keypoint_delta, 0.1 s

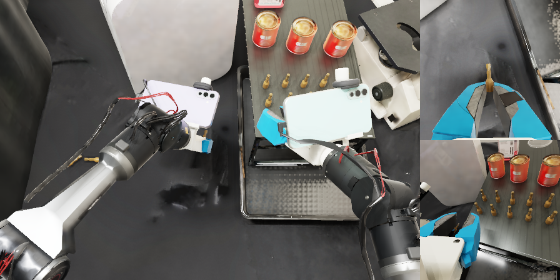R 137 660 341, -30 59 75, 95 21 22, 26. L -7 824 345, 24 92 30, 94 -14 -32, 10. Camera 886, 1 92 40, 100 -2 0

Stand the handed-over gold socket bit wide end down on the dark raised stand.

R498499481479494488484506492 L495473473507490516528488513
